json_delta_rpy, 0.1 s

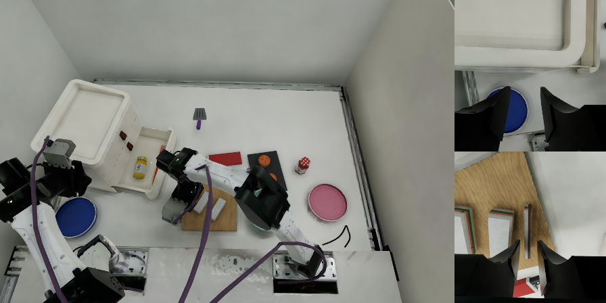R 213 74 51, -24 9 -97, 34 94 1, 23. L 211 389 207, 75 -13 -65, -16 -99 1, 42. Camera -89 -42 963, 47 0 -88, 3 -100 2

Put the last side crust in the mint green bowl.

{"right": {"position": {"x": -0.4, "y": -0.1, "z": 0.0}}}
